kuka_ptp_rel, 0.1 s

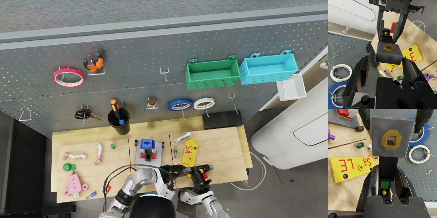R joints 19 -45 25 -14 -31 -10 -14, 222 -134 175, 86 43 -26, 42 -35 84, 26. L joints -12 10 -23 -18 53 -28 -60, 210 -75 207, 26 -84 -48, -42 35 -84, 55. Camera 75 -10 1257, 36 2 -93, 8 -100 1

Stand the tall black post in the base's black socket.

R: GRIP(0.0)
L: PTP_REL {A1 0.05, A2 0.06, A3 -0.07, A4 -0.09, A5 -0.01, A6 0.03, A7 0.01}
L: GRIP(56.1)
